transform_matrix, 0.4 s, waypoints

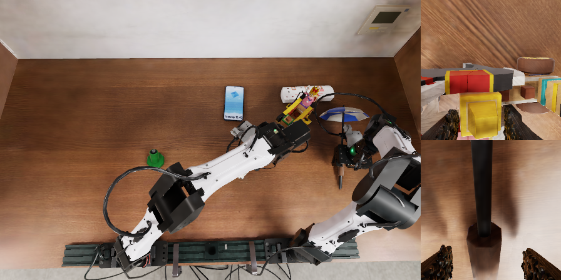R 272 -446 27, -1 -1 -100, -14 -99 1, 49. L 289 -127 120, 35 3 -94, 65 -73 22, 36. Camera 14 29 860, 39 -2 -92, -2 -100 1
right matrix: 0.991 -0.136 -0.010 0.272 -0.136 -0.991 -0.008 -0.446 -0.009 0.010 -1.000 0.027; gripper: 0.049
left matrix: 0.679 0.645 0.351 0.289 0.681 -0.732 0.029 -0.127 0.276 0.219 -0.936 0.120; gripper: 0.036

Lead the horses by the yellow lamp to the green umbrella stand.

right matrix: 0.991 -0.131 -0.013 0.272 -0.131 -0.991 -0.002 -0.446 -0.013 0.004 -1.000 0.026; gripper: 0.047
left matrix: 0.677 0.644 0.357 0.289 0.688 -0.726 0.006 -0.127 0.263 0.241 -0.934 0.130; gripper: 0.035
